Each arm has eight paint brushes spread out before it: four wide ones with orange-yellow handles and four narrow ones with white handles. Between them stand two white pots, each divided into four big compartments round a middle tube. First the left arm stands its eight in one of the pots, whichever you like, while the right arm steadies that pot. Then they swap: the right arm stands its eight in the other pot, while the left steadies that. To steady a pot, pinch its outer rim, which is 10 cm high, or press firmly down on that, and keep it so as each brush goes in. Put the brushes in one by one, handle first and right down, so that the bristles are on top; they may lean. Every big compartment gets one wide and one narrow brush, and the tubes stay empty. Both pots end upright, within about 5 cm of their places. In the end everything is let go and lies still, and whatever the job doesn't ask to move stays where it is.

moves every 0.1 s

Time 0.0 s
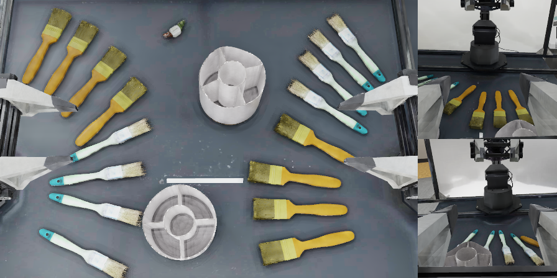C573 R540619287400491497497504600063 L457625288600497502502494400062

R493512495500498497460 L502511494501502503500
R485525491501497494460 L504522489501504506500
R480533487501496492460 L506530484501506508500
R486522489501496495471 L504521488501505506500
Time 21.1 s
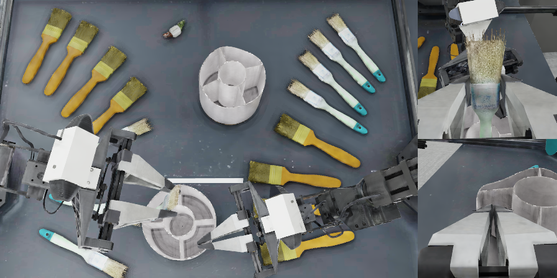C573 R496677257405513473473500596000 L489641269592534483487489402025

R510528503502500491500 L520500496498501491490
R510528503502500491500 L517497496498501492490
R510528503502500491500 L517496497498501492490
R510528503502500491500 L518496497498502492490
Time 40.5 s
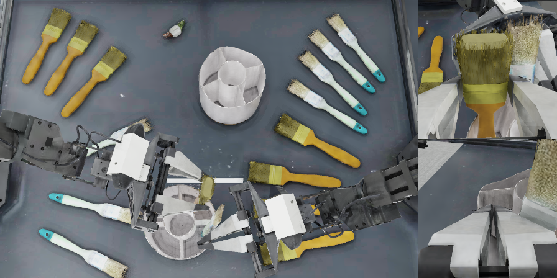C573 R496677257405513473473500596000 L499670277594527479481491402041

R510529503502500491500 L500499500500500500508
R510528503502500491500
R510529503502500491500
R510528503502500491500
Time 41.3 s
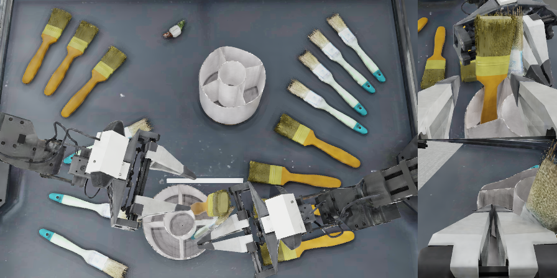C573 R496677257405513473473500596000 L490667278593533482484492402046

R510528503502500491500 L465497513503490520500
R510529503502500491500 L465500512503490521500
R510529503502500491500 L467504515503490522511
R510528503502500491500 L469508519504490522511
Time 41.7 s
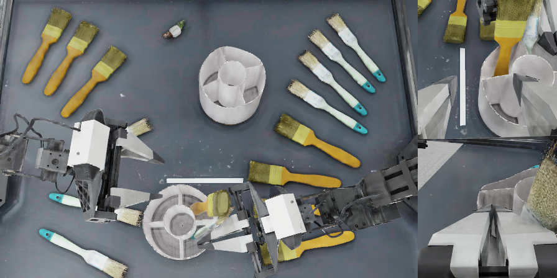C573 R496677257405513473473500596000 L478666283584555495498493400053

R510528503502500491500 L473511524504489521507
R510529503502500491500 L477512529503488520500
R510529503502500491500 L481511535503486519500
R510528503502500491500 L483512537502486519500
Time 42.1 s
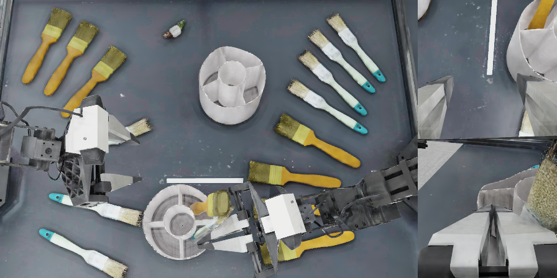C573 R496677257405513473473500596000 L468671292568573507512498401057

R510528503502500491500 L483513537499485519500
R510529503502500491500 L483513537498485518500
R510529503502500491500 L484514537497485518500
R510528503502500491500 L484515536496485518500
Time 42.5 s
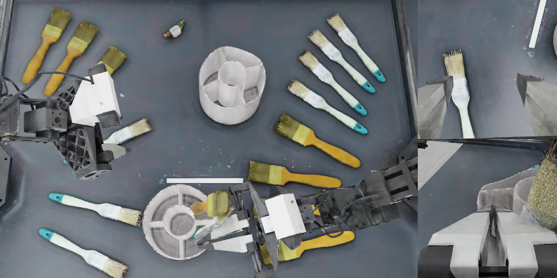C573 R496677257405513473473500596000 L461674304549586515530500405057

R510528503502500491500 L483516535495484518500
R510529503502500491500 L483516534494484518500
R510529503502500491500 L484516534493485517500
R510528503502500491500 L484515534492484516500
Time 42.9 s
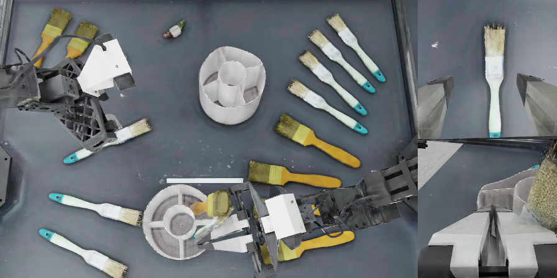C573 R496677257405513473473500596000 L454679316528595516547500412057

R510528503502500491500 L484514533491484515500
R510529503502500491500 L484514532490484515500
R510529503502500491500 L484515532489484515500
R510528503502500491500 L484514532489484514500
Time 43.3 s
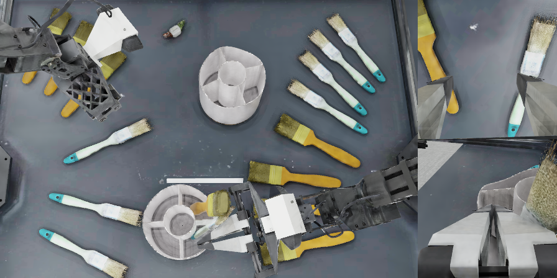C573 R496677257405513473473500596000 L448683326510599508563500422057

R510528503502500491500 L483513531488483513500
R510529503502500491500 L484513531488483512500
R510529503502500491500 L486516529488485510500
R510528503502500491500 L489516525490488508500
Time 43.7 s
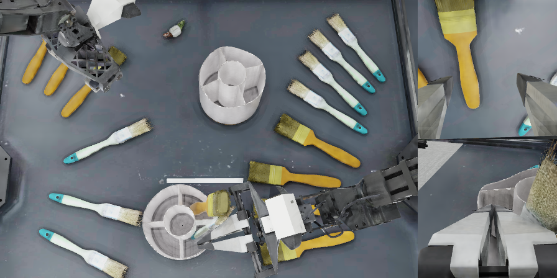C573 R496677257405513473473500596000 L443687335498600497576499434057

R510528503502500491500 L493515520492490507500
R510529503502500491500 L495511514494493505500
R510529503502500491500 L499511510496496503500
R510528503502500491500 L501512508498497502500
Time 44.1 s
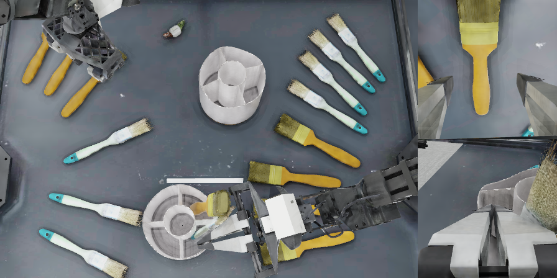C573 R496677257405513473473500596000 L441691341493599489581499441057

R510528503502500491500 L502512507
R510529503502500491500 L503511507
R510529503502500491500 L502510507
R510528503502500491500 L501510507
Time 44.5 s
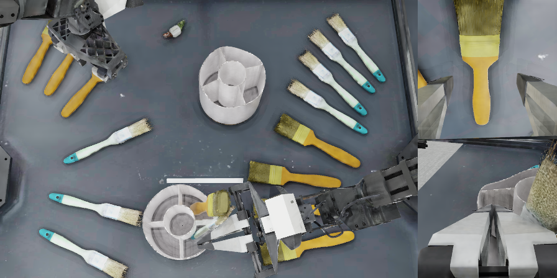C573 R496677257405513473473500596000 L442694342493599489581499442057

R510528503502500491500 L501510507498499501500
R510529503502500491500 L500508506
R510529503502500491500 L500506504
R510528503502500491500 L500504503
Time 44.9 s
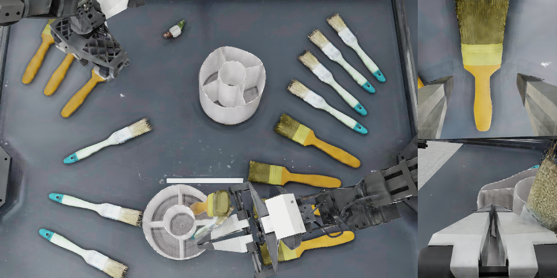C573 R496677257405513473473500596000 L443696343493599488581499442057

R510528503502500491500 L500503503
R510529503502500491500 L500502503
R510528503502500491500 L499502502
R510528503502500491500 L499502501
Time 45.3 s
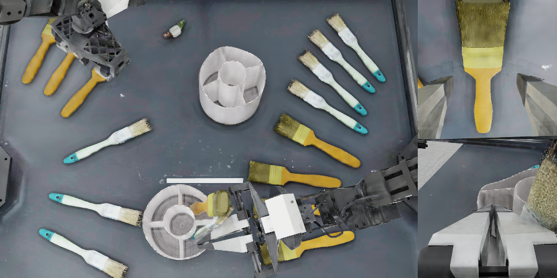C573 R496677257405513473473500596000 L443697343493599488582499442057

R510529503502500491500
R510529503502500491500
R510528503502500491500
R510528503502500491500
R510529503502500491500
R510529503502500491500 L502508504
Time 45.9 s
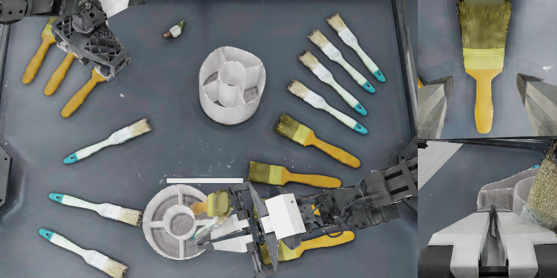C573 R496677257405513473473500596000 L443697344492599487582499442057

R510528503502500491500 L504516507500501500500
R510528503502500491500 L504518508
R510528503502500491500 L504516507
R510529503502500491500 L503511506
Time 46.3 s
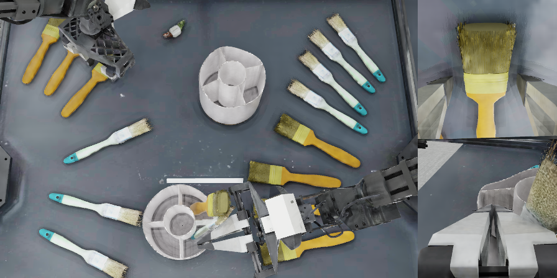C573 R496677257405513473473500596000 L444703346492599487581499442057

R510528503502500491500 L503508505
R510528503502500491500 L502504503501500500460
R510528503502500491500 L501501501501500500460
R510529503502500491500 L501500500501500500460
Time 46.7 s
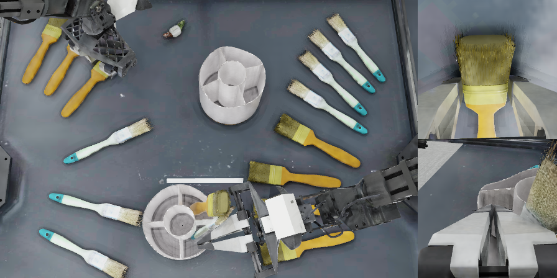C573 R496677257405513473473500596000 L444704347492599487581499442037

R510529503502500491500 L501500500501500500463
R510528503502500491500 L501500500500500500463
R510528503502500491500 L501500500500500500464
R510528503502500491500 L502479493503502495490
R510529503502500491500 L504458486506504490490
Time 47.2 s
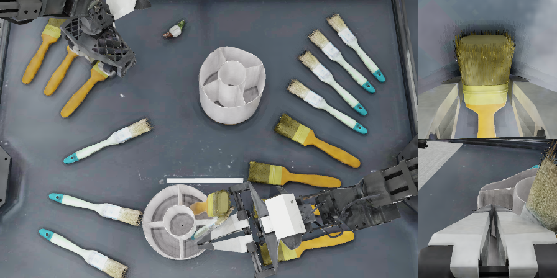C573 R496677257405513473473500596000 L444701346494599489581498442037

R510528503502500491500 L508452472508509486490
R510528503502500491500 L511458460509513484490
R510529503502500491500 L510470456508514485490
R510529503502500491500 L509475458507514486490
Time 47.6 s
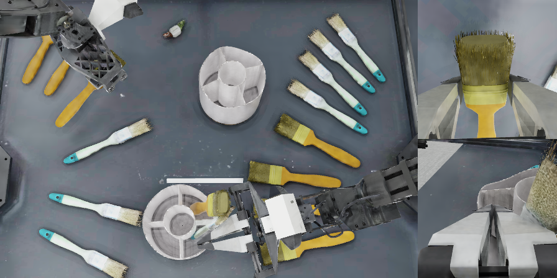C573 R496677257405513473473500596000 L448689336509600498573492432037

R510528503502500491500 L506481468505510489490
R510528503502500491500 L506482468505510490490
R510529503502500491500 L506481466505512489490
R510529503502500491500 L505484471504511491490
